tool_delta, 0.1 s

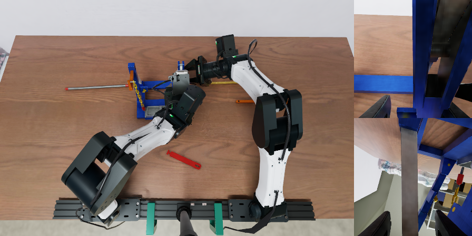R 31 678 415, -90 43 5, 8 27 -96, 41. L 10 667 366, -7 47 88, 100 1 7, 44. Camera 796, 1 94 34, 100 -1 0

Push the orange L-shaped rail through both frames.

R496500500499498500501 L513510493496506496501
